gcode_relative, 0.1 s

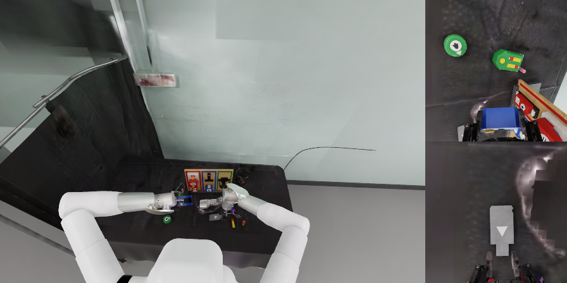R 424 -95 39, -1 14 -99, 100 10 0, 29. L 428 156 168, 41 -2 -91, 89 20 40, 54. Camera -41 -64 1186, 67 5 -74, 8 -100 1

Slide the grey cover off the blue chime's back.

T1 G91 G1 X1.6 Y-5.0 Z9.1 A0.0 B-0.6 C-3.9 S40.3
T2 G91 G1 X0.0 Y0.0 Z0.0 A0.0 B0.0 C0.0 S40.0
